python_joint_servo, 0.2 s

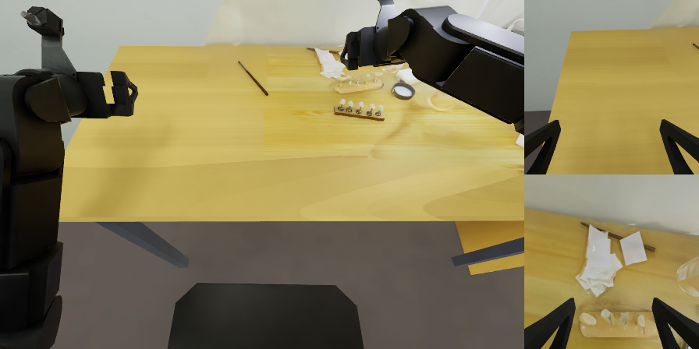R joints -64 38 72 -89 -69 -35 45, 717 -192 74, 70 16 -70, 22 -98 0, 75. L joints 13 -27 1 119 24 11 -75, 563 310 95, 82 0 -58, 0 -100 0, 99. Torso joints 140. Base. Camera 221 24 386, 51 0 -86, 1 -100 1
right.servo_j([-1.119, 0.665, 1.258, -1.561, -1.210, -0.617, 0.792])
right.gripper.move(0.075)
left.servo_j([0.221, -0.465, 0.023, 2.076, 0.423, 0.194, -1.301])
left.gripper.move(0.099)
torso.move(0.140)
base.move(0.000, 0.000, 0.000)

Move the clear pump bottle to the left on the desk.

right.servo_j([-1.086, 0.720, 1.227, -1.579, -1.208, -0.617, 0.725])
right.gripper.move(0.082)
base.move(0.000, 0.000, -0.001)
